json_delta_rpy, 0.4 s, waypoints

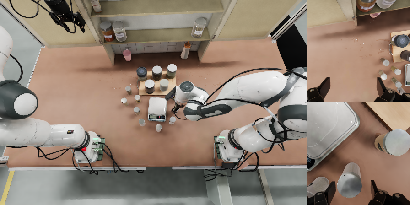R 232 -153 89, 2 -1 -100, 70 -71 2, 64. L 523 439 533, 2 -3 -100, -15 -99 2, 85. Camera -92 24 1048, 36 1 -93, -1 -100 -1

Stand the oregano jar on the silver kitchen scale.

{"right": {"position": {"x": 0.2, "y": 8.8, "z": -19.7}, "rotation": {"roll": 0.5, "pitch": 0.9, "yaw": 0.0}, "grip": 0.28}}
